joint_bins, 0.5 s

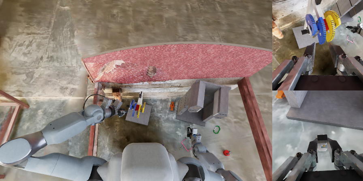R joints -87 35 3 78 58 10 6, 325 -470 38, 71 -2 -71, -3 -100 1, 20. L joints 87 33 -49 -132 -134 28 -8, 369 98 497, 29 -50 -82, -55 -78 29, 29. Camera 53 30 1549, 40 -1 -91, -1 -100 0

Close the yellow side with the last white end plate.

104 106 142 165 153 122 140 0 128 128 128 128 128 128 128 73
